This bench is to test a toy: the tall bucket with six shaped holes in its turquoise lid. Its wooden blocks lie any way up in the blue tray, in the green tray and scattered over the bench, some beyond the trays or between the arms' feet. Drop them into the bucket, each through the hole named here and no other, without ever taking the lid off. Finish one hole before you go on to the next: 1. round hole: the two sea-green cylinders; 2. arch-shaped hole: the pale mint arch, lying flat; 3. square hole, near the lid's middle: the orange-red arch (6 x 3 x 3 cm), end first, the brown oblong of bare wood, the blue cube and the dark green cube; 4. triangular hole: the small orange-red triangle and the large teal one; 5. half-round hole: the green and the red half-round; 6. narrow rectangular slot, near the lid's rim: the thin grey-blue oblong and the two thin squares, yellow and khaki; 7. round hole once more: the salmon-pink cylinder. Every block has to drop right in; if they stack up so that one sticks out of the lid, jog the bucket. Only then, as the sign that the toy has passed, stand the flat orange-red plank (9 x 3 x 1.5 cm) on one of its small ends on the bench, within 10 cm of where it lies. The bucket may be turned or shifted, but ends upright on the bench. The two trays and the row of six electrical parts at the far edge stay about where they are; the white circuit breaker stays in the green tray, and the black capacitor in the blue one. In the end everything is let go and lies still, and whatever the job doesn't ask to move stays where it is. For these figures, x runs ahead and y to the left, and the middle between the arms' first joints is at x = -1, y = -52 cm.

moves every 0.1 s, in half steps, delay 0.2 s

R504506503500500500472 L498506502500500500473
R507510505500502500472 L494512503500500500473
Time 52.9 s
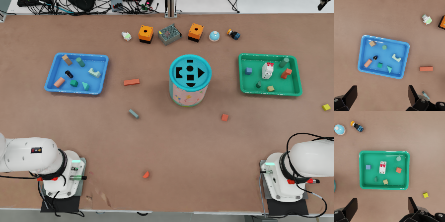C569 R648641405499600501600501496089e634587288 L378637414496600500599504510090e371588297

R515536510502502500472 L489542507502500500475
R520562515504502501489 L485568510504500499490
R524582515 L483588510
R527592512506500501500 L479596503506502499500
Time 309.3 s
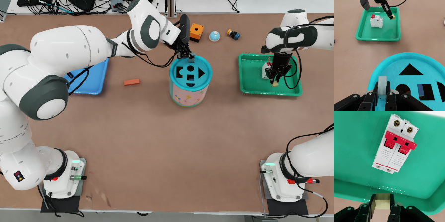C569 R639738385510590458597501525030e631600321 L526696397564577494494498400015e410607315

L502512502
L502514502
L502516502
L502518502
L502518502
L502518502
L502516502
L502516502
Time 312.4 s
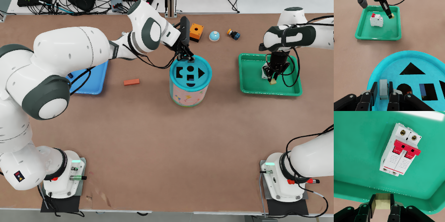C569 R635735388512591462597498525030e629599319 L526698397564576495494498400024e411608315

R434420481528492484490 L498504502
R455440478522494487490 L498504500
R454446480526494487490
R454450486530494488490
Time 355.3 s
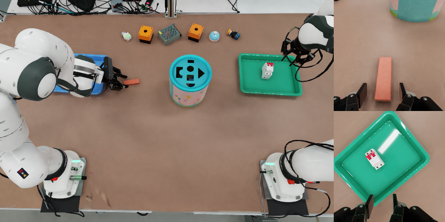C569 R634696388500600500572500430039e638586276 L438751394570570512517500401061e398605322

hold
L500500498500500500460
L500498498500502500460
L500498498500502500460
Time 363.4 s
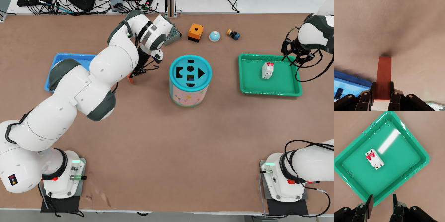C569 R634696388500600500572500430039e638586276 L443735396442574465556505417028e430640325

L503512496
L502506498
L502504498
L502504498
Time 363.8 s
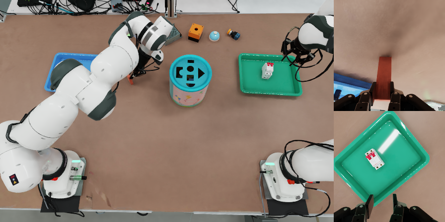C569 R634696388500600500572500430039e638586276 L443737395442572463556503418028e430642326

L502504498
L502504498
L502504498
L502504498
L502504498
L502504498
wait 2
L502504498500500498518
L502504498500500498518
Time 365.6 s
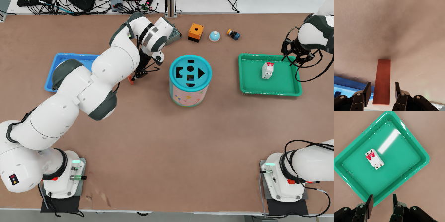C569 R634696388500600500572500430039e638586276 L444739395442572463556503417046e430643326

L501494496
L501492496
L504490499
L508480501
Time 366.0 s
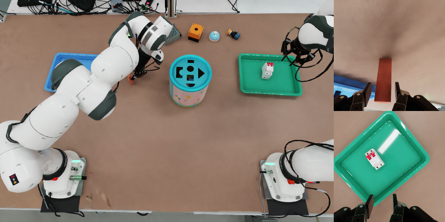C569 R634696388500600500572500430039e638586276 L444738396442573463557503418046e430642326

L514470504
L521452509
L528438516
L531418522502502498500
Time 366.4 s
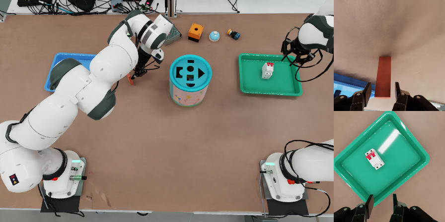C569 R634696388500600500572500430039e638586276 L444735396443573463557502418046e430641326

L531406526505502493500
L527398526510502487500
L522390519511502481500
L515396512509502481500
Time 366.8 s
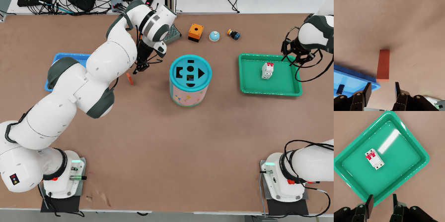C569 R634696388500600500572500430039e638586276 L449724398445575464557502418046e428639327

L509408505509502481500
L508430501508502485500
L506446497508502489500
L507460495505502493500
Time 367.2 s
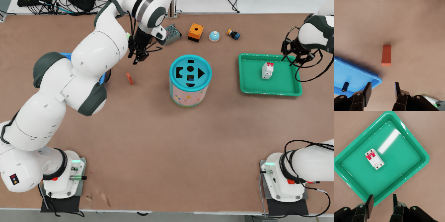C569 R634696388500600500572500430039e638586276 L452707401453583468557501418046e425630325

L506468497505502495500e487474490
L506484501e490486497
L506496503
L503504505
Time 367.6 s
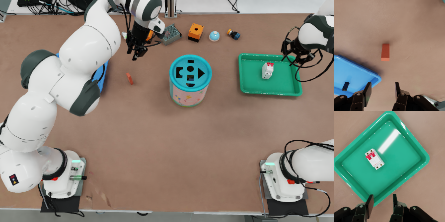C569 R634696388500600500572500430039e638586276 L452700401458586470557499418046e422623322

L501506506
L499506506
L499504508
L499502508
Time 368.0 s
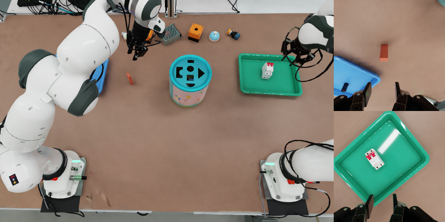C569 R634696388500600500572500430039e638586276 L453699400459586470557499418046e422622321

L497502508
L497500508
L499498506
L499496504
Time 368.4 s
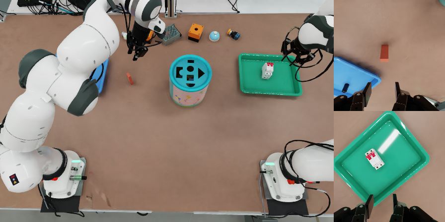C569 R634696388500600500572500430039e638586276 L453700401459586471556499417046e422622322

L502496502
L502496502
hold
hold
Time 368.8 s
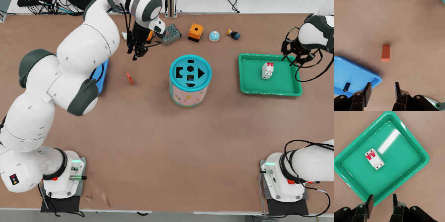C569 R634696388500600500572500430039e638586276 L453700401458586471557500418046e422622322

hold
hold
hold
hold
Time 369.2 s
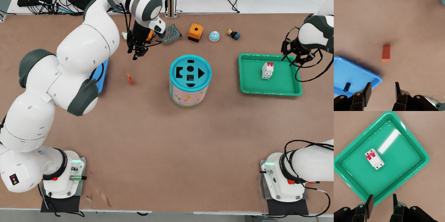C569 R634696388500600500572500430039e638586276 L453700402458586472557501418046e422622322

hold
hold
hold
hold
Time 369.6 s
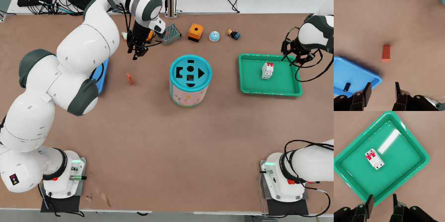C569 R634696388500600500572500430039e638586276 L453700402458586472557501418046e422622322

hold
hold
hold
hold
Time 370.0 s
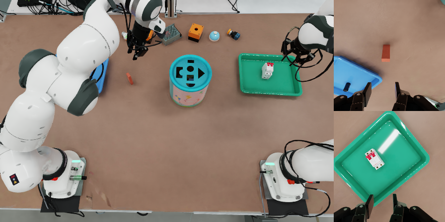C569 R634696388500600500572500430039e638586276 L453700401458586472557501418046e422622322

hold
hold
hold
hold
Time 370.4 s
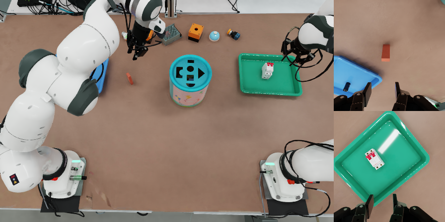C569 R634696388500600500572500430039e638586276 L453700401458586472557500418046e422622322

done
